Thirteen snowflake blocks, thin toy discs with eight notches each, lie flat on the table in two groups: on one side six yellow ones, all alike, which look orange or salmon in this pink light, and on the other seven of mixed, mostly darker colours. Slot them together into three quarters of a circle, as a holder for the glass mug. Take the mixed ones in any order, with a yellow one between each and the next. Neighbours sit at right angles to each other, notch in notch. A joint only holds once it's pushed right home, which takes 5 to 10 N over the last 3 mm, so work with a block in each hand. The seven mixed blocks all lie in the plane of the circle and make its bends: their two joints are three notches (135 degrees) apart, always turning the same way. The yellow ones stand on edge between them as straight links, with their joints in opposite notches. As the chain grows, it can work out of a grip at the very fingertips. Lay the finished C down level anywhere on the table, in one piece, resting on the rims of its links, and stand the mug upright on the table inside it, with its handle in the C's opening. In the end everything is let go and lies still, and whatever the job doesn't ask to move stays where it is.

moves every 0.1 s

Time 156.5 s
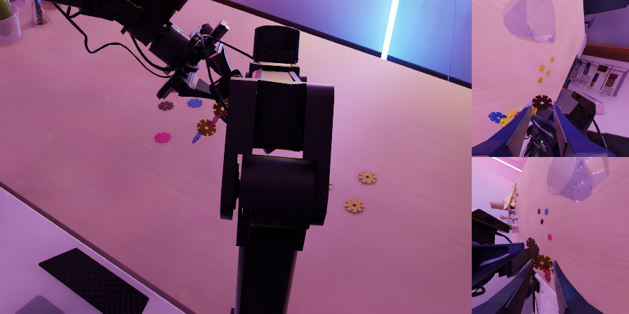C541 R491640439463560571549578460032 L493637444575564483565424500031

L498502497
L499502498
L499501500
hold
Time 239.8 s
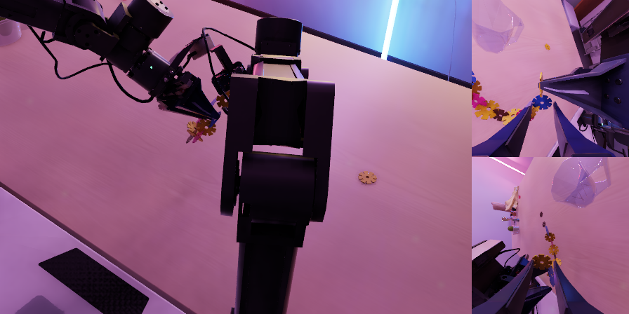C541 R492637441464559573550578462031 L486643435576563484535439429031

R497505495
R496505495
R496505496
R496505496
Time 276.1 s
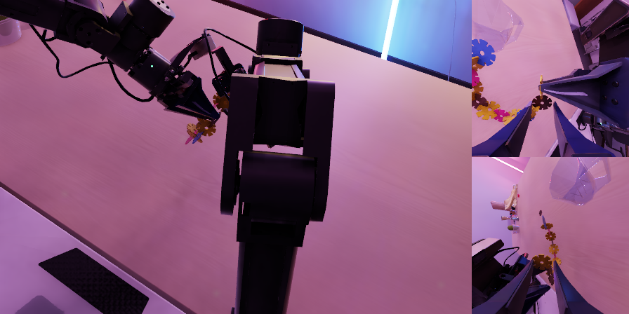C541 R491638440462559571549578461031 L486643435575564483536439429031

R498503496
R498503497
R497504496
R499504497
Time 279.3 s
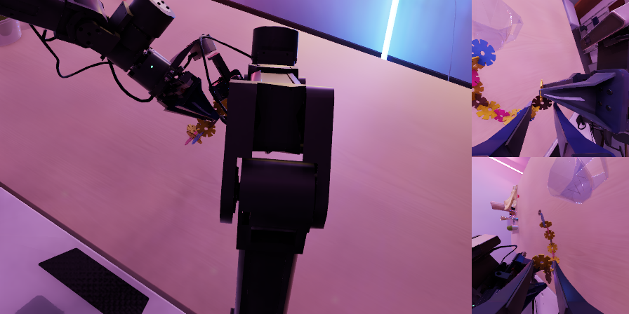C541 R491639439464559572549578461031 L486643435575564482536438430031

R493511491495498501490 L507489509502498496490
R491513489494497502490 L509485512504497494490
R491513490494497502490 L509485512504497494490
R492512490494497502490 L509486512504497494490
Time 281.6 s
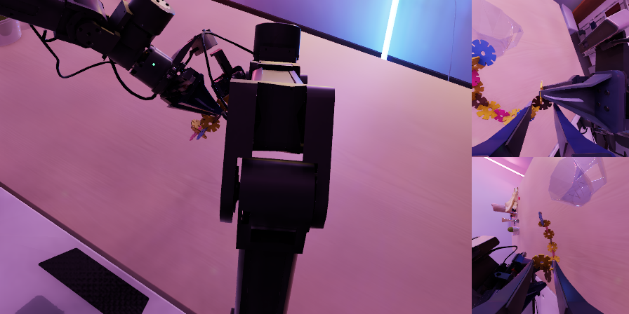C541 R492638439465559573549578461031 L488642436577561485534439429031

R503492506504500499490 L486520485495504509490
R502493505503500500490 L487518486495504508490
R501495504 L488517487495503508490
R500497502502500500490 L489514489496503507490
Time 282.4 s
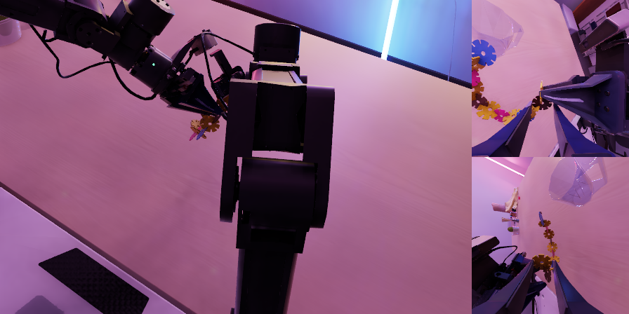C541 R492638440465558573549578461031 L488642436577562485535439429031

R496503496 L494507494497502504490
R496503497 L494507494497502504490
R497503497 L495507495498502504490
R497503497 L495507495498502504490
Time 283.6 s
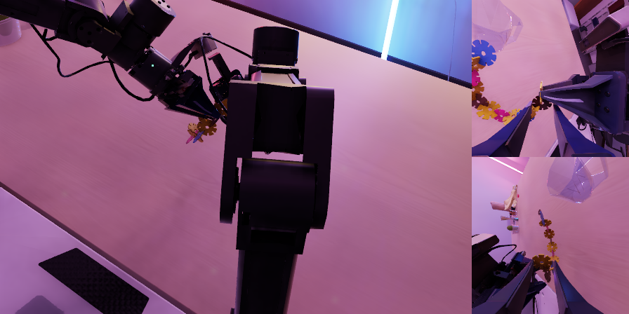C541 R491639438464559572549578461031 L486643435575563483535439429031

L499502499
R500498502
R501498502
R501498502
R501498502
R501498501
R501498501 L499501500500500500515
R501498501 L499501500500500500515
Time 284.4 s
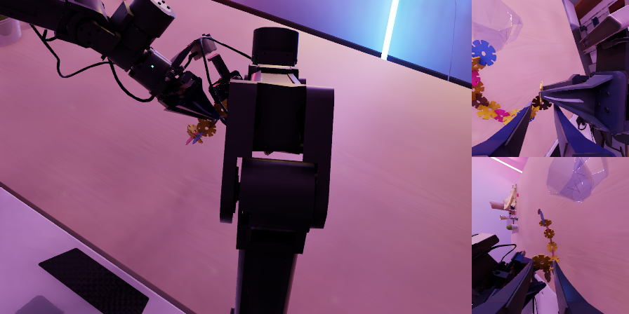C541 R490640438463560571549578460031 L486643436575564483536439429037

R501498501 L500500500500500500513
R501496503 L499501496
R501497503 L499500495
R501497503 L499500495
R501497503 L499500496
R501497503 L491493498
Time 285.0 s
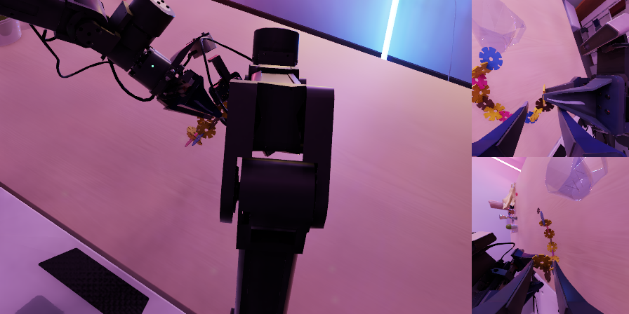C541 R490640438463560571549578460031 L486643436576563484536439429044

R501497502 L483487500
R502498502 L477493516500501506500
R502498502 L476504530502500513500
R502499501 L476518545504499519500
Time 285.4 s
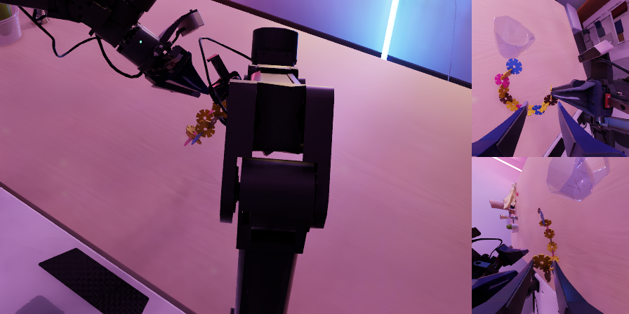C541 R490640438463559571549578461031 L481637446574566487540442429045

R502499501 L475529549503501524500
R502498501 L474534552502501527500
R502498501 L473532551502501527500
R502498501 L473531550502501526500
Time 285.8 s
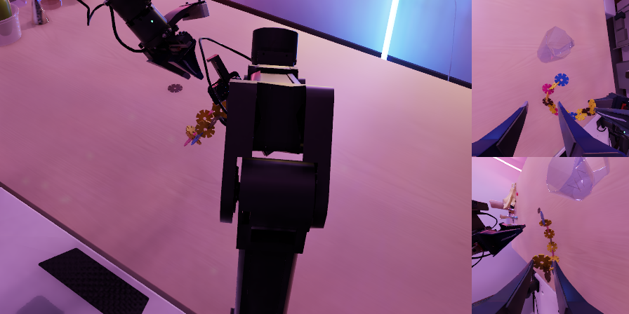C541 R490640438463560571549578461031 L476644469554584494555459427045

R502498501 L472531549502501526500
R502499501 L472530549502501526500
R501499501 L472528548501501526500
L472528548501501526500
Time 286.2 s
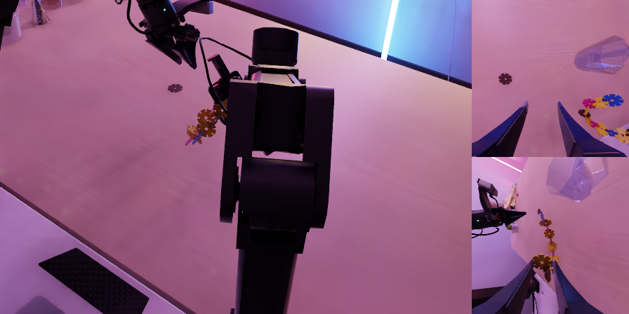C541 R490640438463559572549578461031 L470652492531595501565479427045

L471528548500500527500
L472530541499500525500
L473533533497500524500
L479536513493501519500
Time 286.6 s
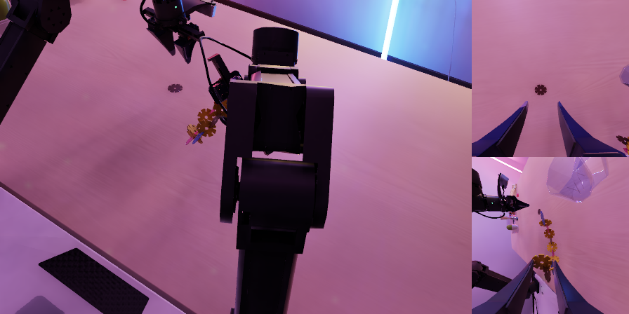C541 R490640438463559572549578461031 L464662512508599506569498428045

L484539497491502515500
L489525488492502509500
L492512489494502506500
L492504490496502505500
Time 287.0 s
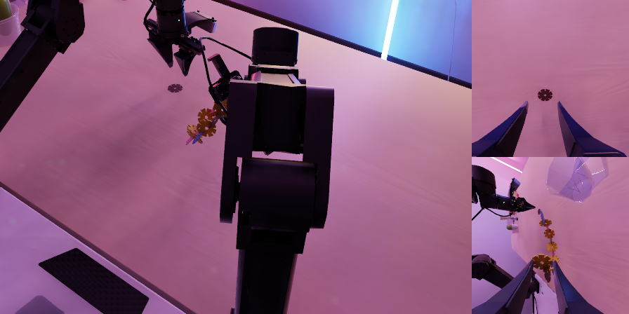C541 R490640438463559572549578461031 L463669513502600502569500428045

L492504490496502505500
L491505489495501505500
L492505489495501505500
L494504491496501504500
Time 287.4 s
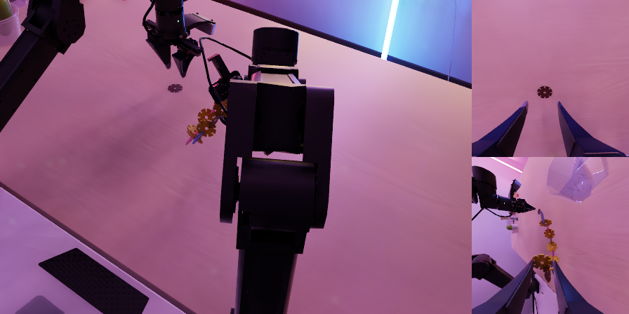C541 R490640438463559572549578461031 L461669511499600499569500427045

L496503495498501502500
L498501498
hold
L500497501
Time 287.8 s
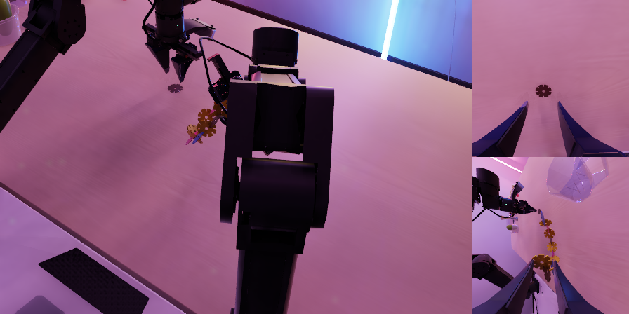C541 R490640438463559572549578461031 L461671510497600497568500427045

L500497501
L500498501
hold
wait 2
L500509500
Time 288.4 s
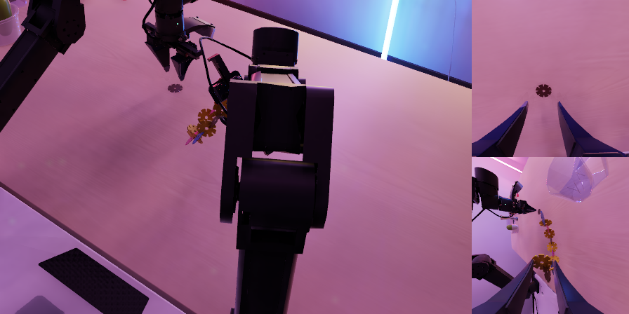C541 R490640438463559572549578461032 L461670510498600498568500427045

L500518501
L500518502
L501512502
L501508501
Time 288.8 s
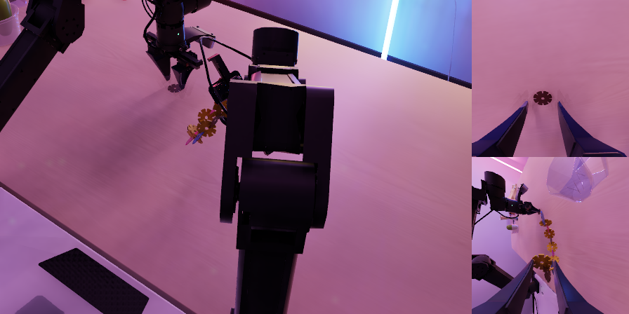C541 R490640438463559572549578461032 L461676510498600498568500427045

L501508501
L501507501
L500507501
L500506500
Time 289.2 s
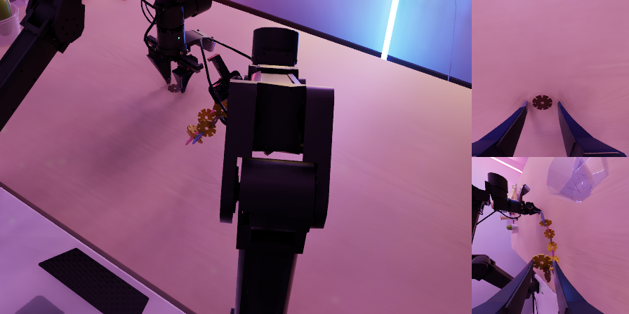C541 R490640438463559572549578461032 L461678510498600498568500427045

L500504500
L500504500
L500503500
L500504500500500500460
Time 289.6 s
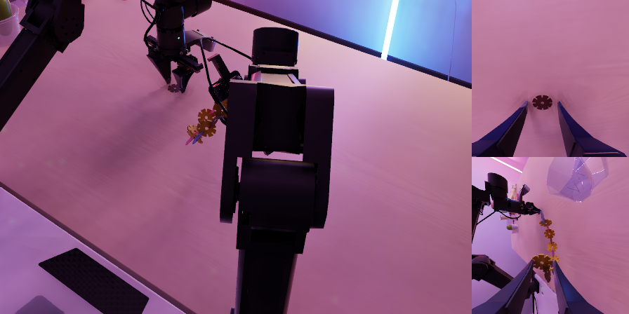C541 R490640438463559572549578461032 L461678510499600498568500427039

L500504500500500500460
L499503500500500501468
L499503500499500501469
L499503500499500501469
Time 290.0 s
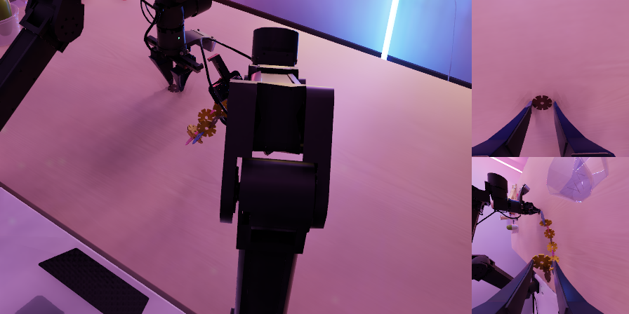C541 R490640438463559572549578461032 L461678510499600498568500426031

L499503500499500501469
L499491499
L500478499
L505468489497496496490
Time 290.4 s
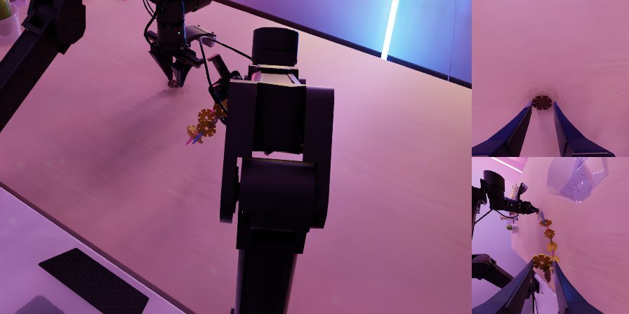C541 R490640438463559572549578461032 L461674510498600498568500427031

L510466478495492492490
L516468468492489487490
L521468463491487484490
L524470463491486483490
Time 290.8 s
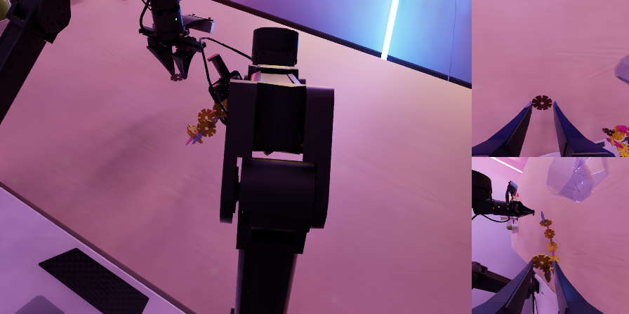C541 R490640438463559572549578461032 L465664499512599490576484437031

L524471464491486483490
L525471465491486483490
L525471464491486483490
L525470464491485483490
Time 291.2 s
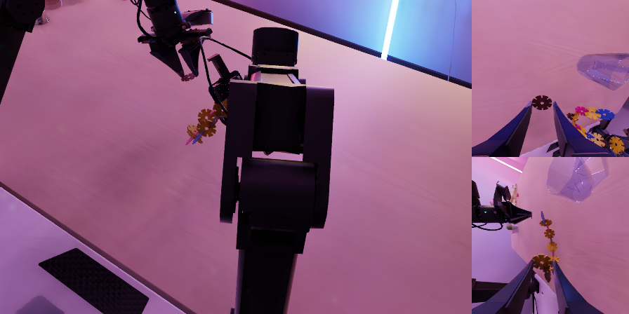C541 R490640438463559572549578461032 L472655486531594484581465453031

L525469465491485482490
L525469465490486482490
L525469466490486482490
L525469465490486482490
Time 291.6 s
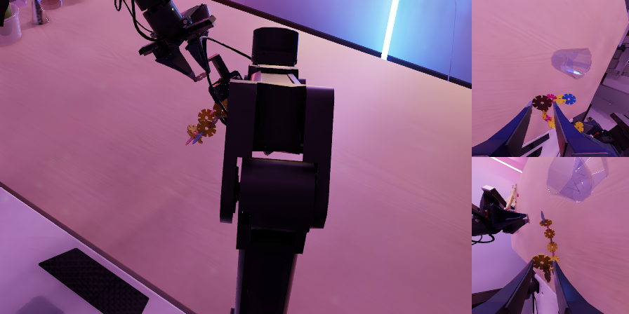C541 R490640438463559572549578461032 L479646472551584481579446471031

L526468465490486482490
L525468466491487483490
L524468467492488484490
L522470469493490487490
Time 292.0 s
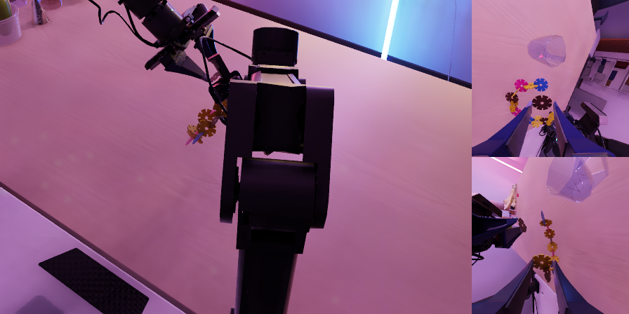C541 R490640438463559572549578461032 L487637459567572483571431489031

L521472473494492490490
L514481485496495493490
L512488486497496494490
L512492485498497495490
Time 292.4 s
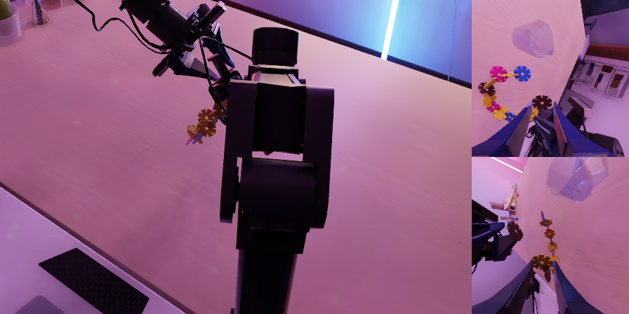C541 R490640438463559572549578461032 L492633452573567484567426497031

L513491485499498495490
L511495490499498496490
L508500494500499497490
L507502494
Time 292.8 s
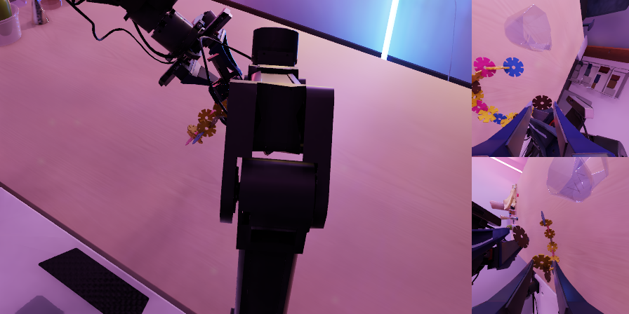C541 R490640438463559572549578461032 L494634448574566485566425498031

L507501495
L506499497
L503499497
L501499495
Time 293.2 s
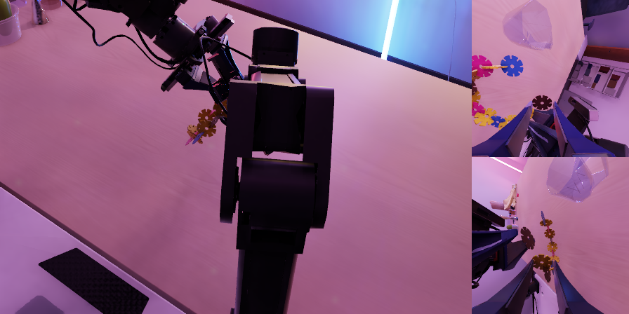C541 R490640438463559572549578461032 L495636447574566485566425498031

L500500493
L500497494
L502494497500500497490
L503493499500500497490
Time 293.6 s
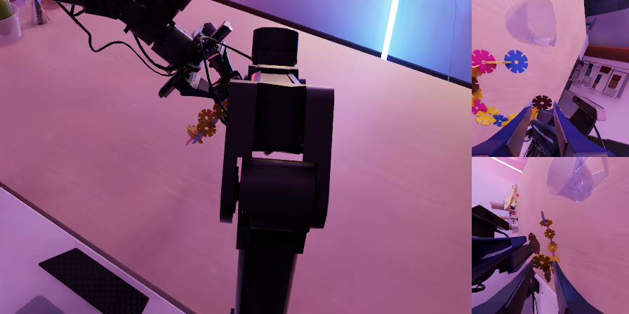C541 R490640438463559572549578461032 L494638445574566485566425499031

L503493499
L502493499
L502493499
L503493499
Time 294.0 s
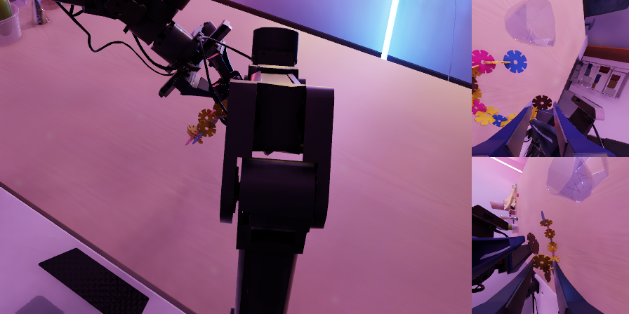C541 R490640438463559572549578461032 L494637445574565486566425499031

L503494499
L502496499
L501496500
L501497499
